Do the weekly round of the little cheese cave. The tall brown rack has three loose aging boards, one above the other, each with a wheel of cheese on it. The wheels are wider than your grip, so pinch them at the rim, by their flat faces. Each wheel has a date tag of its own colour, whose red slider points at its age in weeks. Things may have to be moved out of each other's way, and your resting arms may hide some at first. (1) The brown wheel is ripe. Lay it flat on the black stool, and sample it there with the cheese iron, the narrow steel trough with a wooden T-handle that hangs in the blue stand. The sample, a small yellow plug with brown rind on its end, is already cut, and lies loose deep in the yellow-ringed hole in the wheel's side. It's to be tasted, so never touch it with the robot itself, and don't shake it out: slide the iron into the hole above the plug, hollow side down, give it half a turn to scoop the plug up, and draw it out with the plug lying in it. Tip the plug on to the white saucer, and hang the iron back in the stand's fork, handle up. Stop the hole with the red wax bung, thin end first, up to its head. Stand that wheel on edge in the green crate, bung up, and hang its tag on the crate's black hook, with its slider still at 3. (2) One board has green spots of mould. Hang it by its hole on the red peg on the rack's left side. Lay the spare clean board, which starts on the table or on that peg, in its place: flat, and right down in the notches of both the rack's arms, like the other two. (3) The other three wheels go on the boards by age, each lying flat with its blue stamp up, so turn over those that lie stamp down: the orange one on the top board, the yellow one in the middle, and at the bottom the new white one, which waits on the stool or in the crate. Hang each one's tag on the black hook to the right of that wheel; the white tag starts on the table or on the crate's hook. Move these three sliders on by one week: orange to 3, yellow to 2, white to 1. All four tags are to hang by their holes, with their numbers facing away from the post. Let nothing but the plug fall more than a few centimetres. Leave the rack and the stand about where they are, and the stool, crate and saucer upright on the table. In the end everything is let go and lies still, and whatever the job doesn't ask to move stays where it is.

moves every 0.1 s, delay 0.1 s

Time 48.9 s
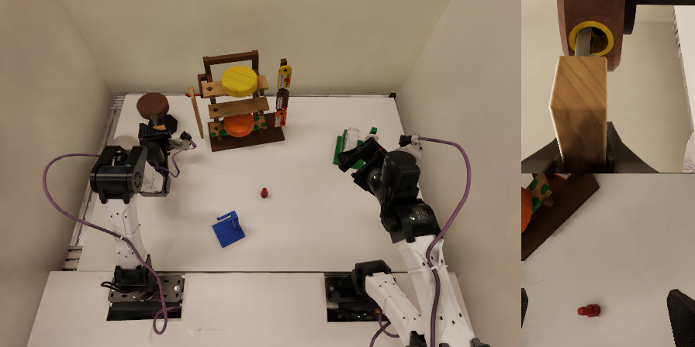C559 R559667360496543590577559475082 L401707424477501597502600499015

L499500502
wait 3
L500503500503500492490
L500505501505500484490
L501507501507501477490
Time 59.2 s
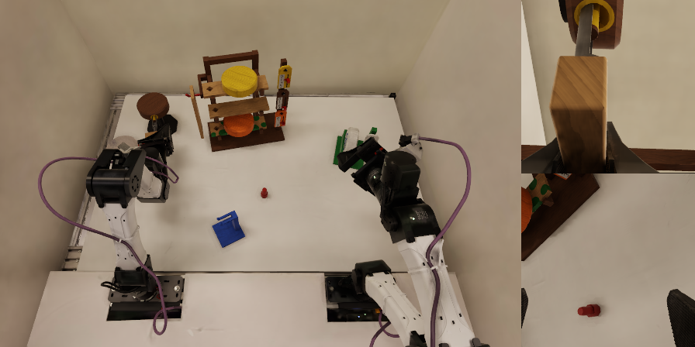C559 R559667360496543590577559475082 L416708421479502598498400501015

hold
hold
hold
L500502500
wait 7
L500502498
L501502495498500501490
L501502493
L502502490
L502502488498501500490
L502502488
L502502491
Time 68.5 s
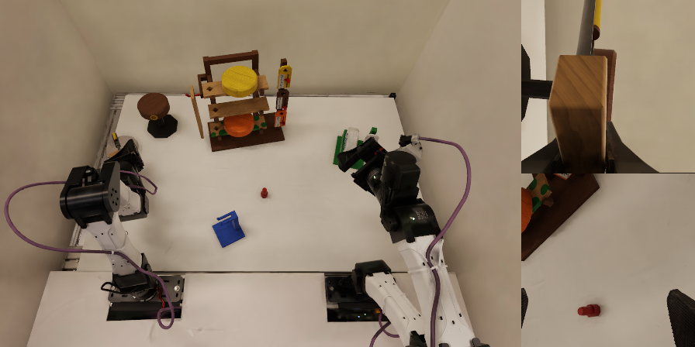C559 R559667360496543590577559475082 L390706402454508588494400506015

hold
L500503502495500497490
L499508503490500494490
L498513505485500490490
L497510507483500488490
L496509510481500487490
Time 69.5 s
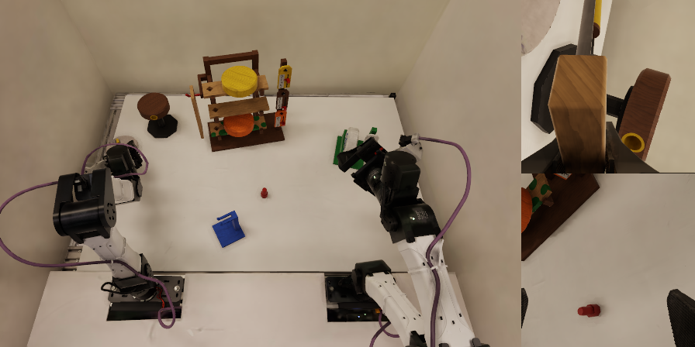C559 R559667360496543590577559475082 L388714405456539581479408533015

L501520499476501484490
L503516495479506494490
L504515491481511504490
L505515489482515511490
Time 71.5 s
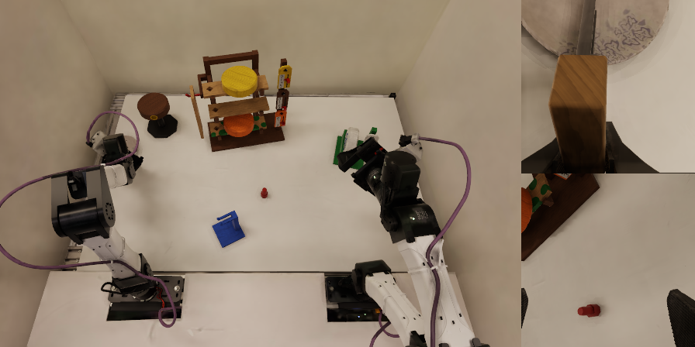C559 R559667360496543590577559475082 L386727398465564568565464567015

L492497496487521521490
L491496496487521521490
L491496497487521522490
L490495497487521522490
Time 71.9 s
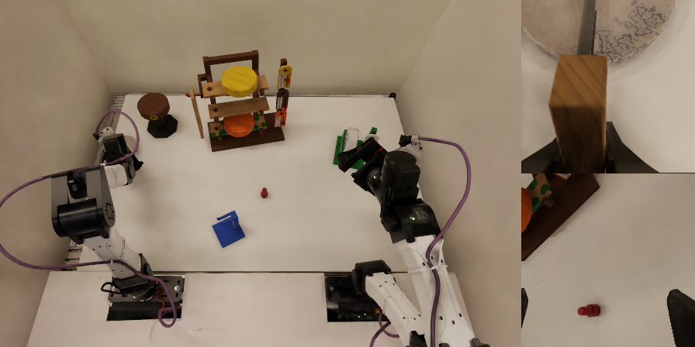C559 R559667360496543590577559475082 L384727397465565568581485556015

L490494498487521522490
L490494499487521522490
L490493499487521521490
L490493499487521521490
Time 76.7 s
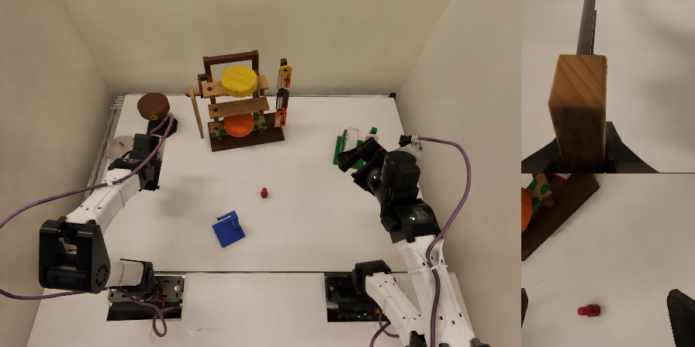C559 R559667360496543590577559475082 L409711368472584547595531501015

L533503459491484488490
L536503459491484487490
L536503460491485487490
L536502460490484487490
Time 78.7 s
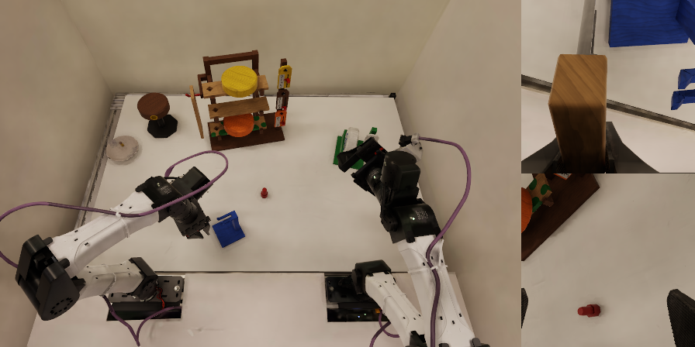C559 R559667360496543590577559475082 L458709326512598514585482550015

L507510486491497503490
L506508492493498503490
L506505496494499503490
L507505498495500504490
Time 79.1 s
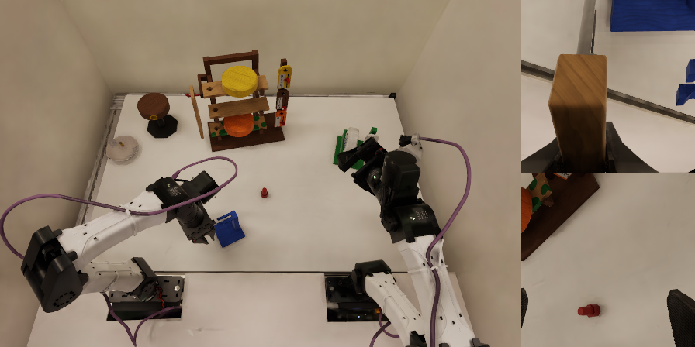C559 R559667360496543590577559475082 L461711323511599509584486552015

L507505498495501504490
L507506497495501505490
L506505497495501504490
L503505496495501504490
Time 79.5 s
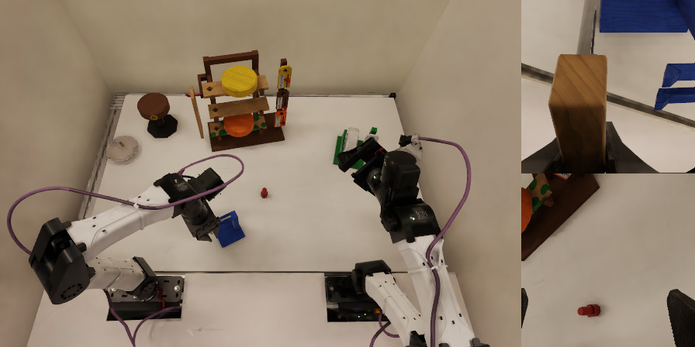C559 R559667360496543590577559475082 L463711325510599507584488552015

L500505494496500504490
L498505493496500503490
L498505492496500503490
L498505493496500503490
L498505492496501503490
L497505493496500503490
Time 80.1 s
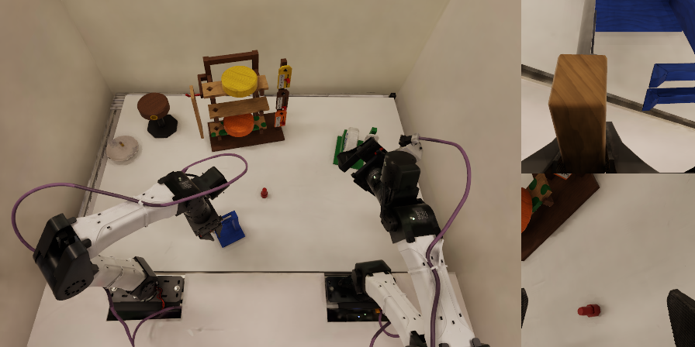C559 R559667360496543590577559475082 L464711325509599507584489552015

L497504494497500503490
L497502496498500502490
L497501497
L497501498
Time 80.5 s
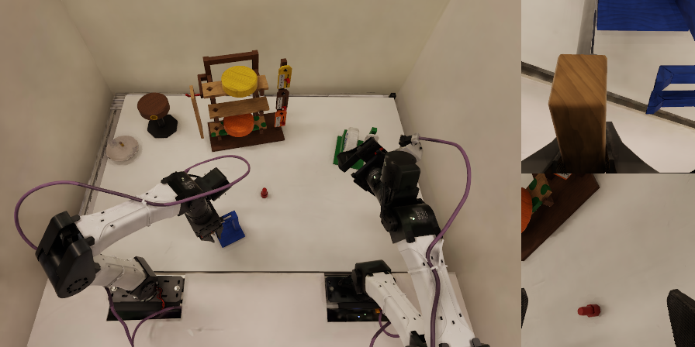C559 R559667360496543590577559475082 L464712324508600505585491552015

L498501498
hold
hold
hold
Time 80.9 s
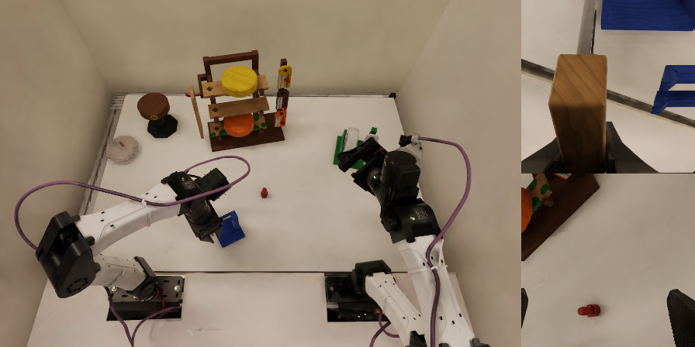C559 R559667360496543590577559475082 L464712324507600504585492552015

L503501502500501501490
L507501503
L509501505499502501490
L509499505
L510497506
L510497506500501500490
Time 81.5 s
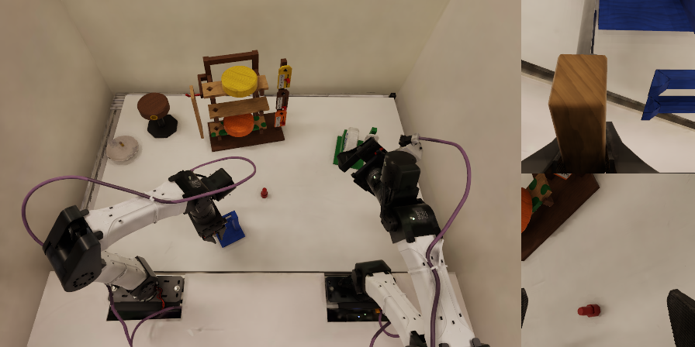C559 R559667360496543590577559475082 L466713324505600502586494551015

L511497507
L510498507500501500490
L506498504
L504497503
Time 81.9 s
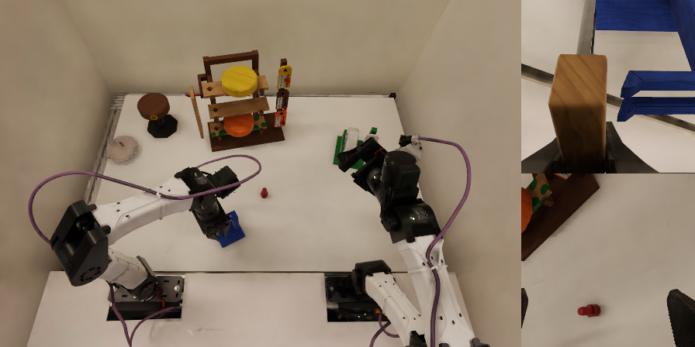C559 R559667360496543590577559475082 L468713325504600501586496551015

L503497502
L503497502
L503498502
L503498502
L502499501
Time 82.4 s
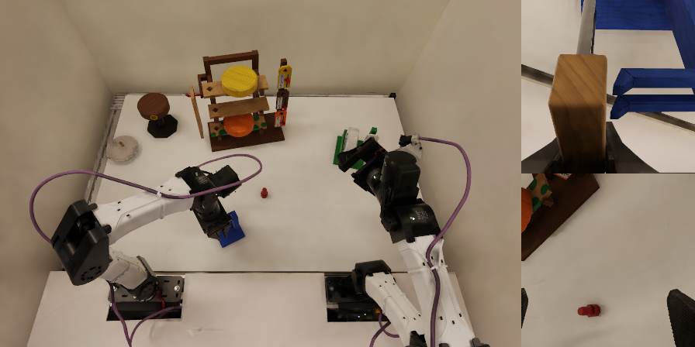C559 R559667360496543590577559475082 L469713326505600502586495550015

hold
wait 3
L502500502
L505500503
L507500505500501500490
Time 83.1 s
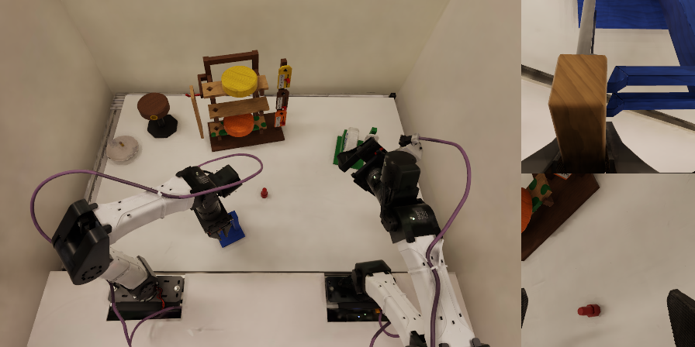C559 R559667360496543590577559475082 L469713326505600502586495550015

L507500504
L507500504
L507500504
L508499505500501500490
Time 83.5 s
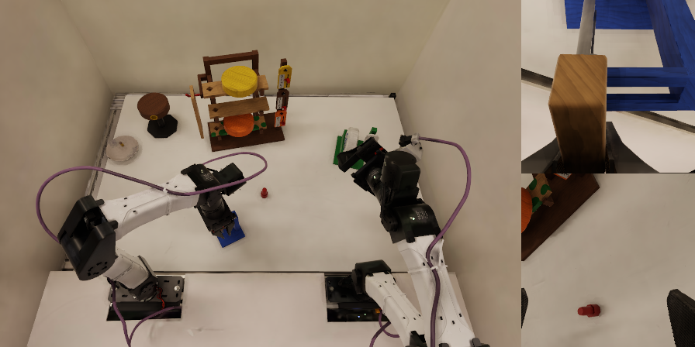C559 R559667360496543590577559475082 L472713327505600502587495549015

L509500505
L509500505
L508501504500502500490
L506500503
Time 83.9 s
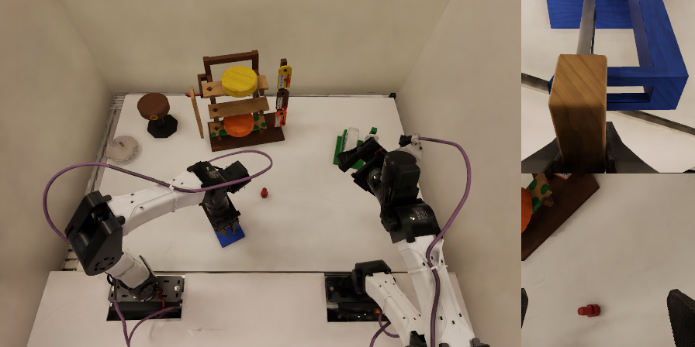C559 R559667360496543590577559475082 L474713329505600501587495549015

L505502503500501501490
L504504502499501502490
L502507501498501502490
L500509500498500503490
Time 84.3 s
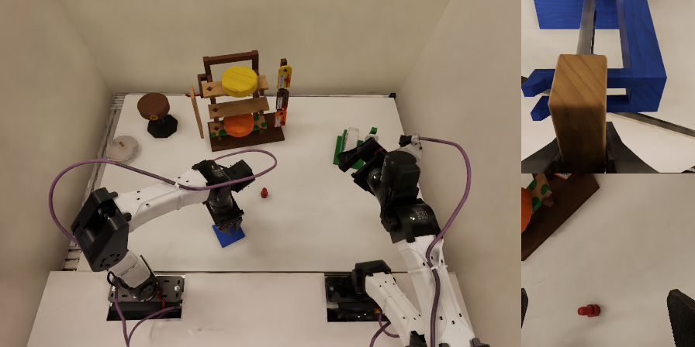C559 R559667360496543590577559475082 L476713329504600501588496548015

L499506499
L499503499
L499502500
L499502500
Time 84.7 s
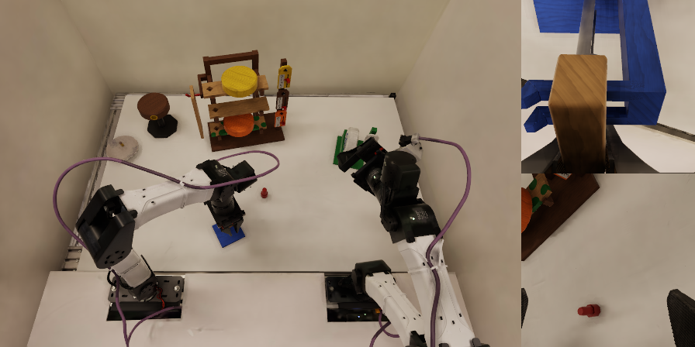C559 R559667360496543590577559475082 L477715329502600500588498548015

L499502500
L499502500
L499502500
L499502500
L499502500
L500500500
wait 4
L500500500500500500526
L500500500500500500526
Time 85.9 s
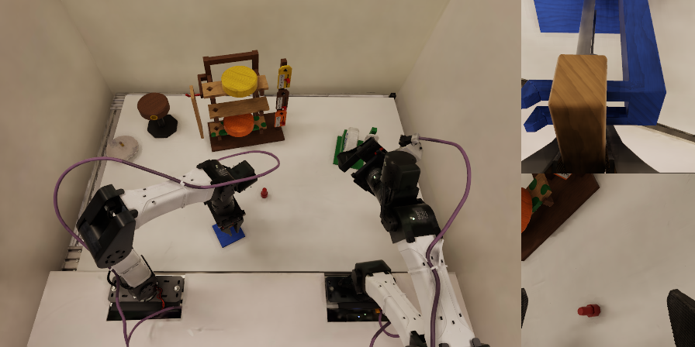C559 R559667360496543590577559475082 L477715329502600499588499548015

L500500500500500500524
hold
hold
hold
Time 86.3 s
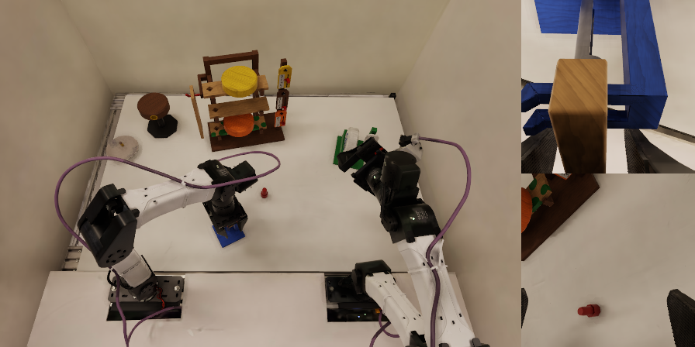C559 R559667360496543590577559475082 L477715329501600499588499548039

hold
L500495501502500498500
L500491501503500497500
L500492501503500497500
L500492500503500497500
L500494500502500498500
L500496500
L499497500
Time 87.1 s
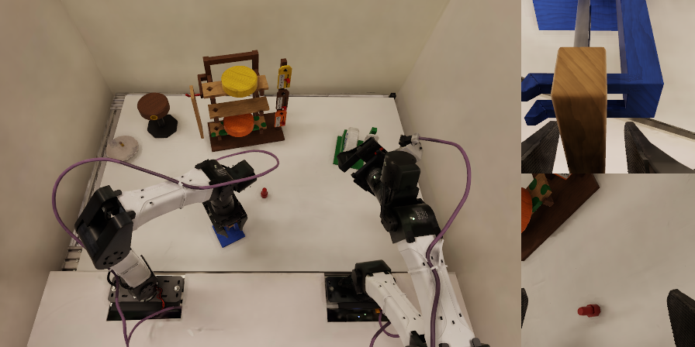C559 R559667360496543590577559475082 L477714329503600500588497548039

L499497500
L499497500
L500498500
hold
hold
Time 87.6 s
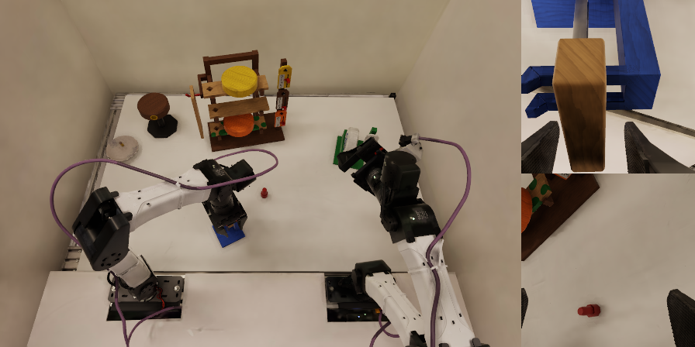C559 R559667360496543590577559475082 L477713330504600501588496548039

L499502500
hold
hold
L499502499
L499502499
L499502499
L498502499
L498501499
L499501500
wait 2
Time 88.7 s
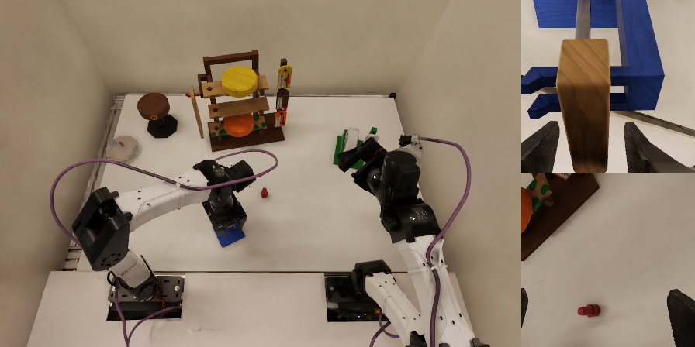C559 R559667360496543590577559475082 L477713329504600501588496548039

R492500506500499503490 L500495501502500498500
R484499511501498507490 L501489501503500496500
R473498520501497512492 L501484501505500494500
R464497526502497516500 L501479501506500493500
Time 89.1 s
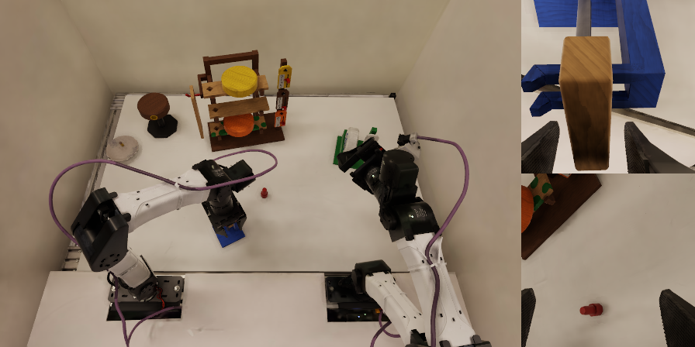C559 R558668361495544590576560475073 L477712329505600502588495548039

R462495528503497517500 L500480500506500493500
R460493529504497519500 L500483500505500494500
R460491529505498520500 L500486500504500495500
R458490529506497521500 L501487501503500496500
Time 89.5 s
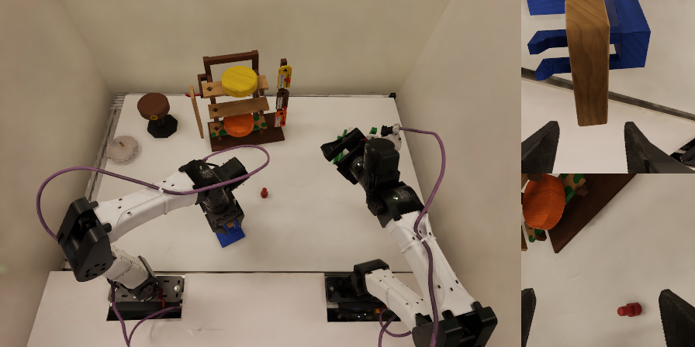C559 R547670370485544589568570477073 L477706329512599508587486547039

R469491521505498516500 L501491500502500497500
R469492522505498517500 L501494500
R466491522504497518500 L501496500
R458492526504495520500 L501497500
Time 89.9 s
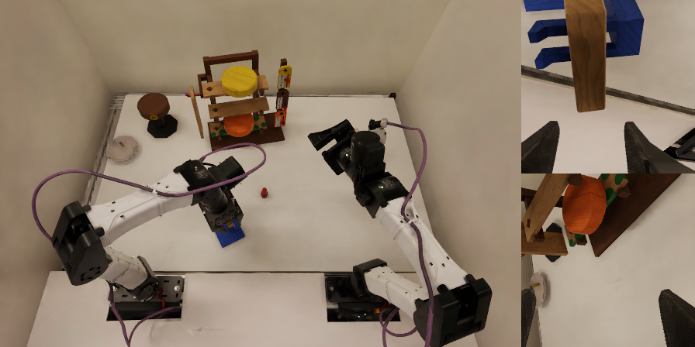C559 R538669378479538590558579480073 L477704329514599509587483547039

R467495519503496516500 L501497500
R467491519504496517500 L501497500
R465485520506496518500 L501498500
R458486525506495520500 L501498500
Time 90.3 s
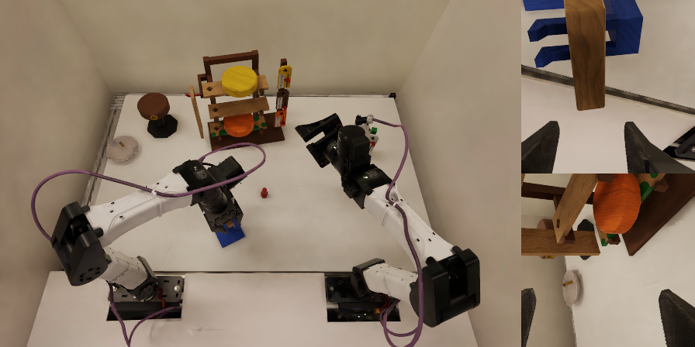C559 R530670385471534590547586482073 L477704329515598510586482547039

R466489519504496516500
R466482519505496517500
R464473521507496520500
R457471526508495522500
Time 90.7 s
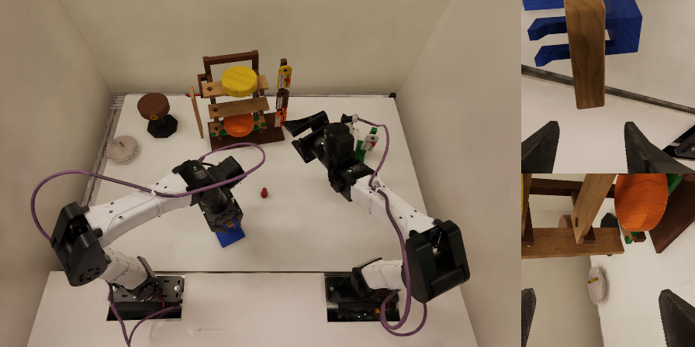C559 R520673392465529589535592483073 L477704329515598510586482547039

R465475520507495518500
R466475519507495518500
R464471520508495520500
R459469524508495521500
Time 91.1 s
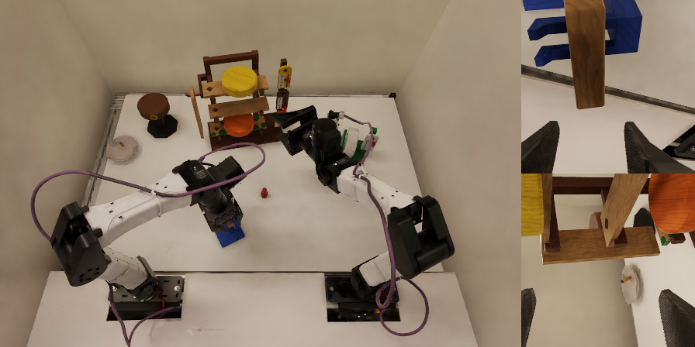C559 R512674399460524588524596485073 L477704329515598510586482547039

R466475517507495517500
R471477515506496515500
R477473513507497513500
R476472515507497513500
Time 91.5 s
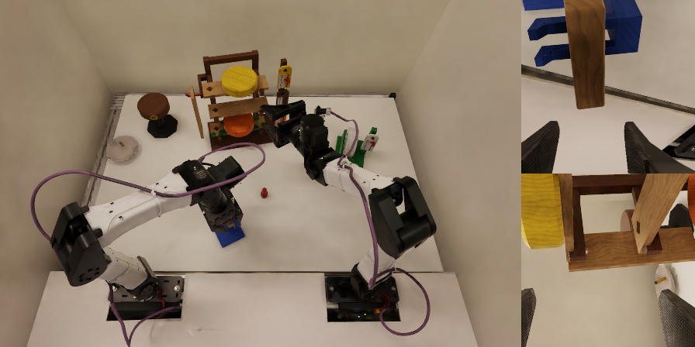C559 R503672406455515588512599489073 L477704329515598510586482547039

R478478513506497511500
R482482508504497509500
R486483507504497507500
R487482505504497505500
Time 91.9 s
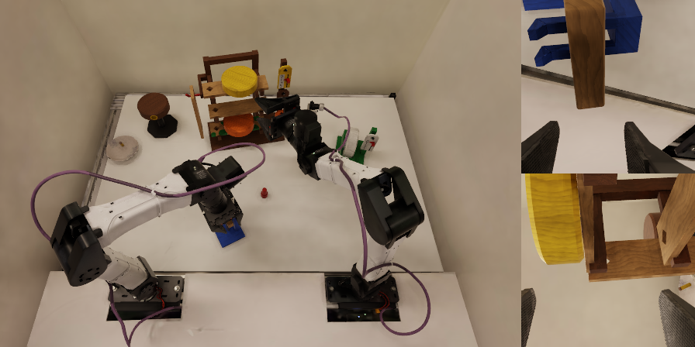C559 R499671410454511588506599491073 L477704329515598510586482547039

R487481506504497505500
R487484506504498504500
R488487506503498504500
R488488506503498503500
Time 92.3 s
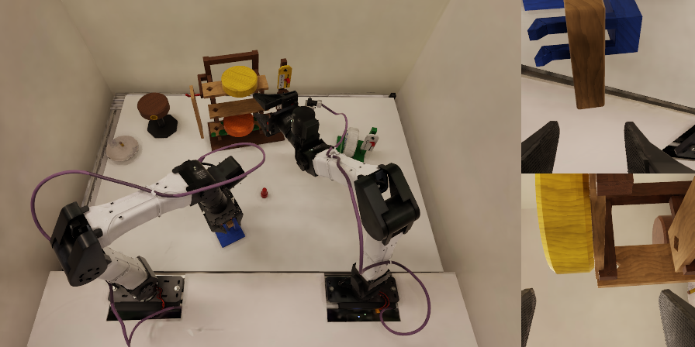C559 R497670413453509588504600492073 L477704329515598510586482547039

R490488504503498503500
R491487501503498503500
R492488499503498503500
R493488499503498503500
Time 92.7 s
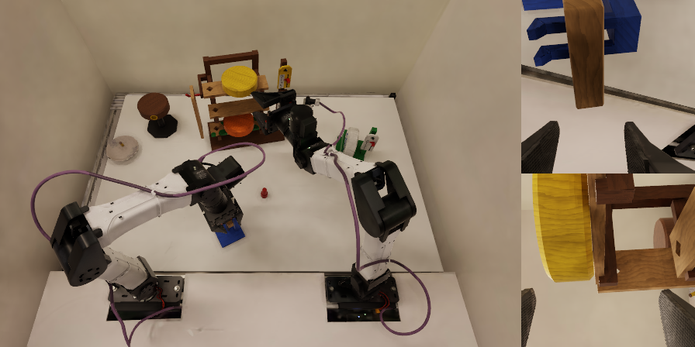C559 R496670414453509588504600493073 L477703330515598510586482547039

R493488499503498503500
R493488499503498503500
R493489499502498502500
R495492498502498502500
R497496499
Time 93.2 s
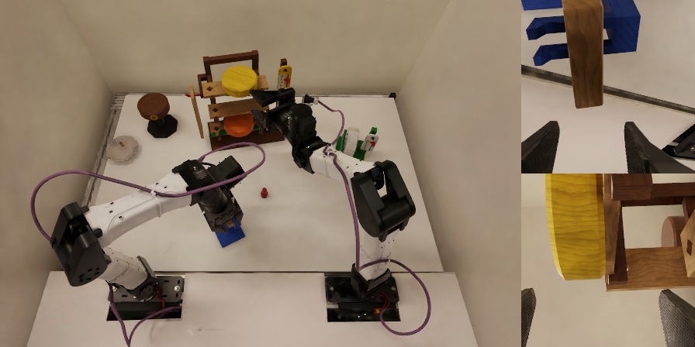C559 R495667414452506588503600495073 L477703330515598510586482547039

hold
R500502500
R501503500
R501502500
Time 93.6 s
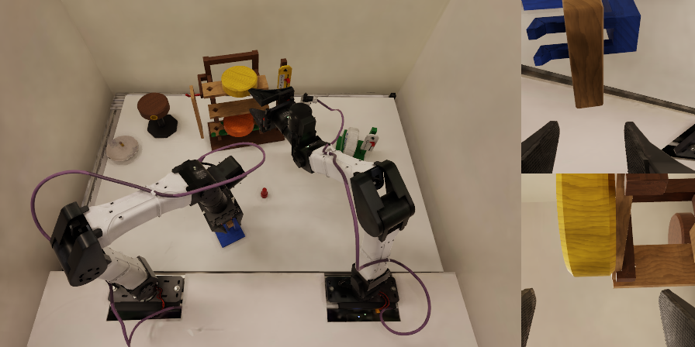C559 R494666414451504587502600496073 L477703329515598510586482547039

R501502500
R501502500
hold
hold
hold
hold
R501502500
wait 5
R497499507
R493497513501500501500
R493496514
R492493515
R493491513502500501500
R493488513503500502500
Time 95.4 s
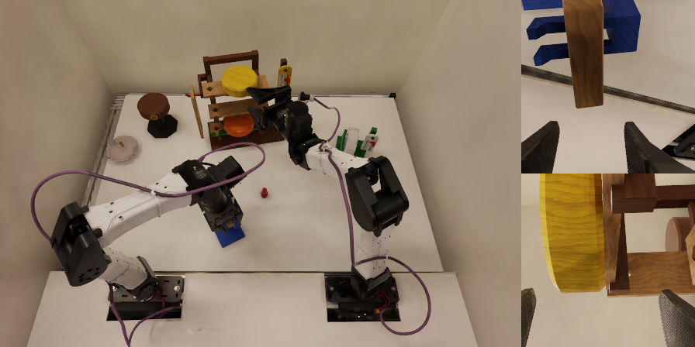C559 R492668418451504587502600496073 L477703329515598510586482547039

R494491512
R494494511
R494493511
R494491511502500501500
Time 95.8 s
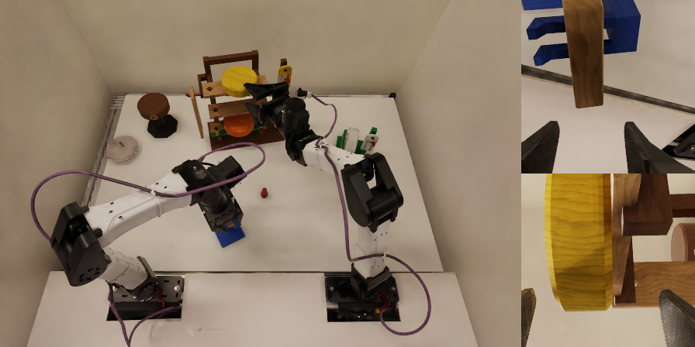C559 R491667421451503587501600497073 L477703329515598510586482547039

R495492510
R497495507
R498496505
R499495503
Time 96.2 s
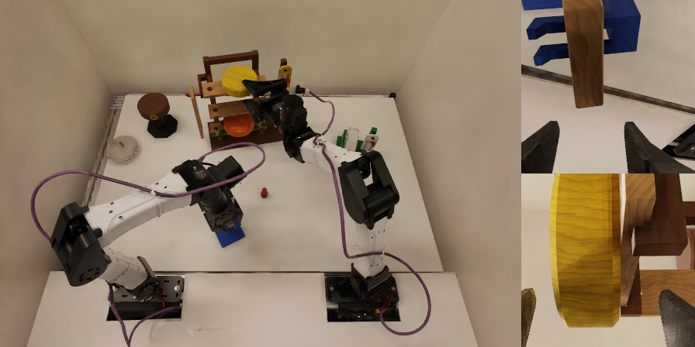C559 R489666423451502587500600498073 L477703329515598510586482547039

R499494503
R499494503
R499494503
R499496502
hold
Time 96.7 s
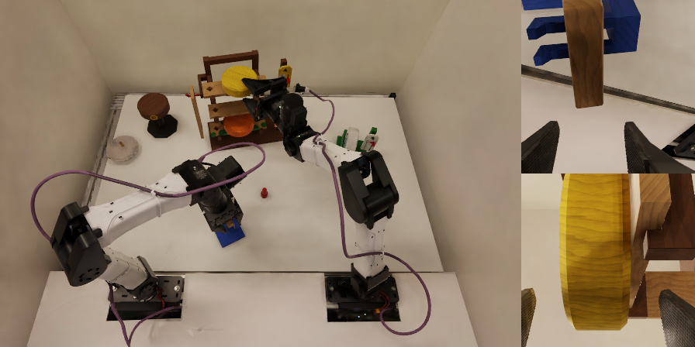C559 R489665424451500587500600499073 L477703329515598510586482547039

R500503501
R500503501
hold
hold
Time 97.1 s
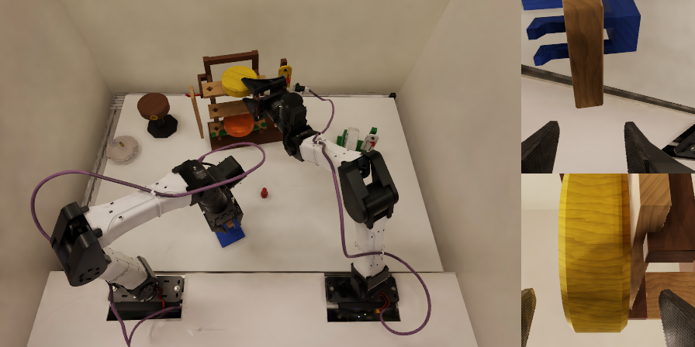C559 R489665424451501587500600498073 L477703329515598510586482547039

hold
hold
R500499500501500501460
R500499499501500501460
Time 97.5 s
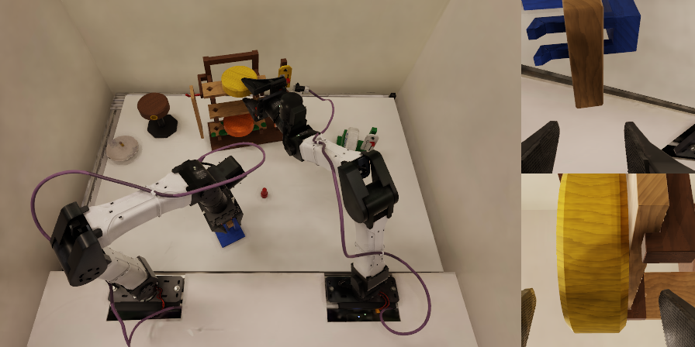C559 R489665424451502587500600498067 L477703329515598510586482547040

R500499500501500500460
R500499500501500500466
R501499500501500500467
R500499499501500500467
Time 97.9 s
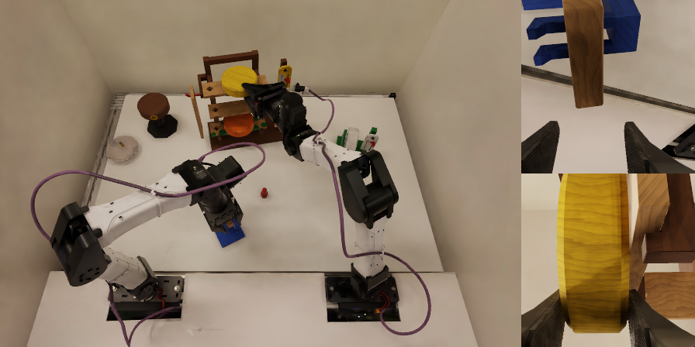C559 R489665424451501587500600498034 L477703329515598510586482547040

hold
R500496499
R501494500502500501490
R501491500
R500489500503500501490
R500489499
R500489499
R500489500
R500489500
R500489500
R500489499
R500490500
R500490500
R501490500
R500491499
R501493499
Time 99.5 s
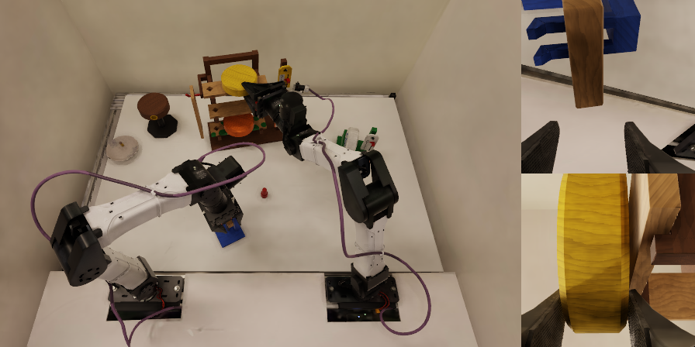C559 R489664424451501587500600499034 L477703329515598510586482547040

R500494499
R501494499
R501494499
R501495499
R501495499
R500495499
R500495499
R500495499
R501495499
R501496499
R501497499
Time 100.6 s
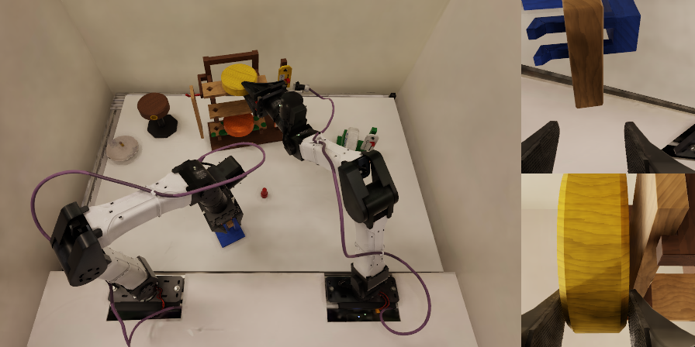C559 R489664424451500587500600500034 L477703329515598510586482547040

R500497499
R500498499
R500498499
R502495493 L492495501500498500500
R504491487 L484491502500495500500
R506490479500499501490 L472483502500491500500
R507493472 L462477503501488500500
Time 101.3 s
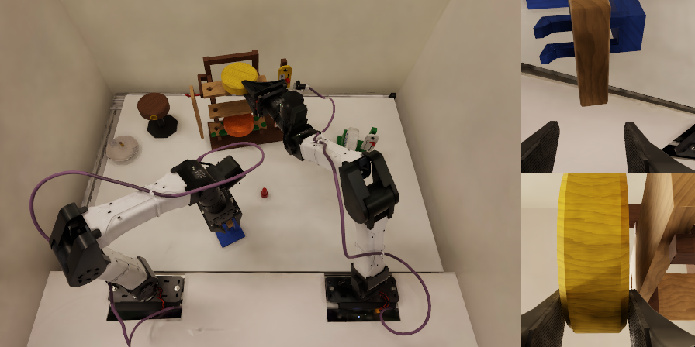C559 R489661423451498587499600501034 L475702330515598510586482548040

R506500472498498499490 L460477502500487500500
R504507470497498499490 L458478500499487501500
R503511468496497498490 L457479500498487502500
R502514469495497498490 L461482500498489502500
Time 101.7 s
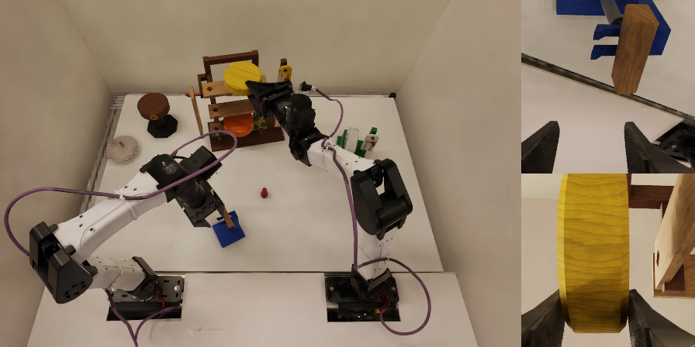C559 R492656416450496587498600503034 L464695332516598514578479559040

R503515464495497498490 L466483498498491502500
R504517460495498498490 L470486496498494502500
R501533460494501497490 L480492496498497502500
R497544466495504497490 L487497497
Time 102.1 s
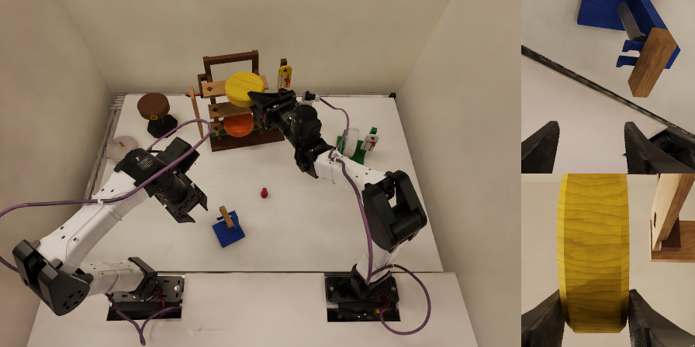C559 R494657405448498585499600502034 L455689333513598515570480569040

R496546477495506497490 L494500497
R497554485495509496490 L496501498
R499553489495511496490 L497500499
R500550491496512497490 L497500500
